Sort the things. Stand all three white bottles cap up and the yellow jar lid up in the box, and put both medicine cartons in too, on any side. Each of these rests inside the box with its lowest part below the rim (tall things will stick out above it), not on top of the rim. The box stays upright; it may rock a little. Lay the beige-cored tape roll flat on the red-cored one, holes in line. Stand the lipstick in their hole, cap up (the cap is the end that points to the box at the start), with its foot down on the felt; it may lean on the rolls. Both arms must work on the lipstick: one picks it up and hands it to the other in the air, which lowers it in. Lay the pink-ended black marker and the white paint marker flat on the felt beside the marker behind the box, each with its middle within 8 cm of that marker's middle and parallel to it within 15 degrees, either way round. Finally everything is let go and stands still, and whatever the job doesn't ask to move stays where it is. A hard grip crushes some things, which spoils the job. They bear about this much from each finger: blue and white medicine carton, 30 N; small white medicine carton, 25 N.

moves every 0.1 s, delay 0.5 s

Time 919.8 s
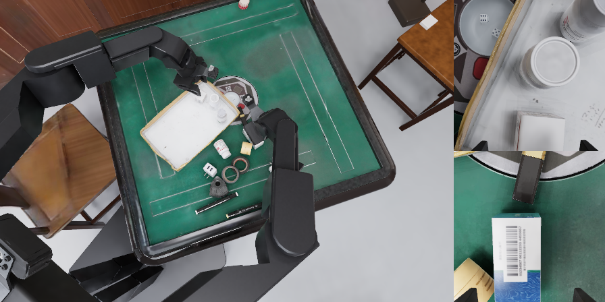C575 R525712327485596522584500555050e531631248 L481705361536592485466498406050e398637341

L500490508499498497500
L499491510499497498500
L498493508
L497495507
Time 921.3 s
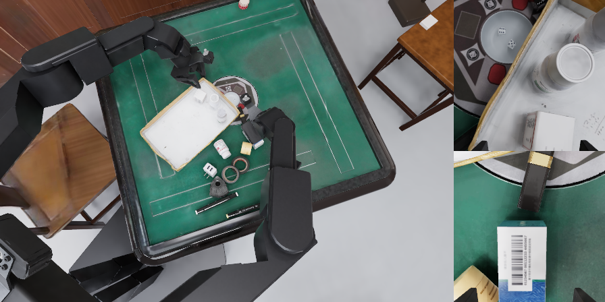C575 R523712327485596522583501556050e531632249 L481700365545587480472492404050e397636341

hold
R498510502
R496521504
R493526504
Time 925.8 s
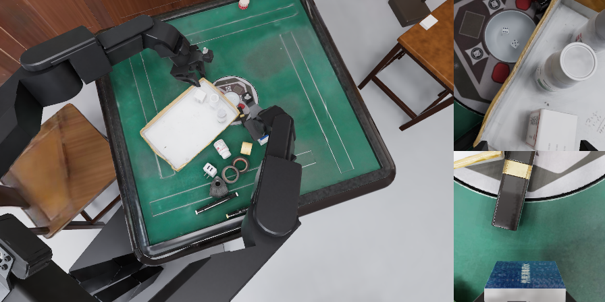C575 R525718332486596522583500555033e524635256 L480700365545587480473493404050e396636342

R492487505504499498500
R484473510507499496500
R468462515513495495500
R456461522518494494500
R447474517514492497500
R446485511510492499500
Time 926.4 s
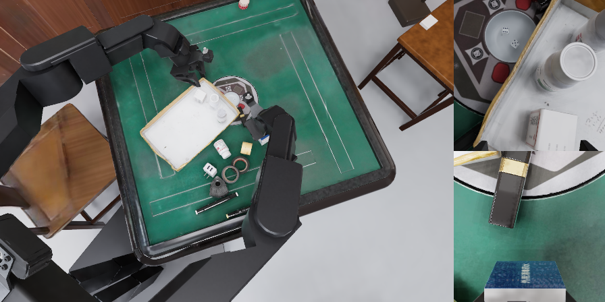C575 R526718332487596523584498554033e525634255 L480700365545587480473493404050e396636342

R454490510509494498500e497512500
R463494506506495500500e497512501
R459501503504495502500
R456502503503495500500
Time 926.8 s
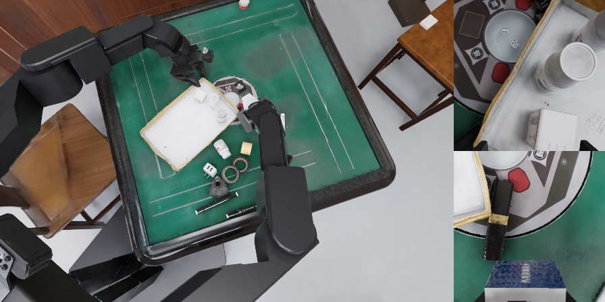C575 R519704339496591541585481550033e531630249 L480700365545587480473493404050e396636342

R450500504503493501500
R444504500500491502500
R447510495497491503500
R453513493496492503500
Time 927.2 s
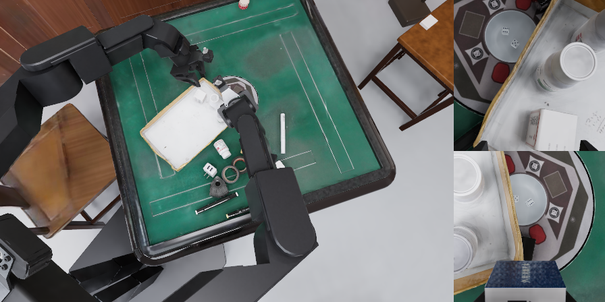C575 R508698343496586551582473550033e531632248 L480700365545587480473493404050e396636342

R457518489493492503500e487517510
R455522486490491504500e485517511
R461519489492493505500
R466519489491493503500
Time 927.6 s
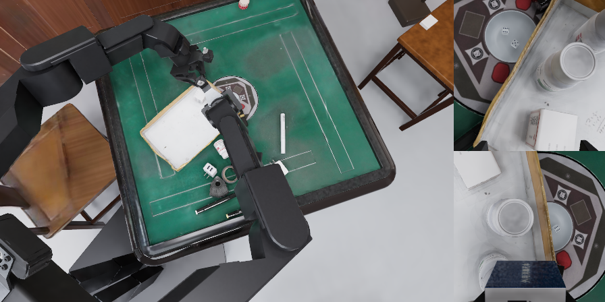C575 R495698344494585553580473554033e529634250 L480700365545587480473493404050e396636342

R471524484488492503500
R476525486490493502500
R479528485491495501500
R480528484491495501500
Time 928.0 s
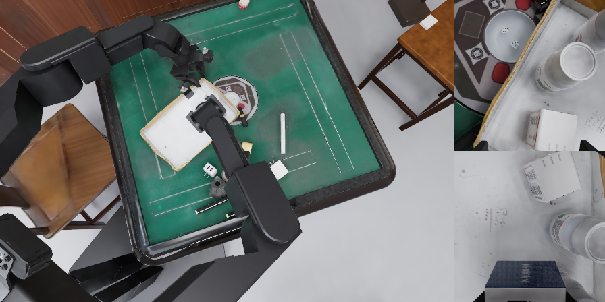C575 R482704339486589543575482563033e525638253 L480700365545587480473493404050e396636342

R484521490494496500500
R486520492496497500500
R488520493497497500500
R489519493497498500500
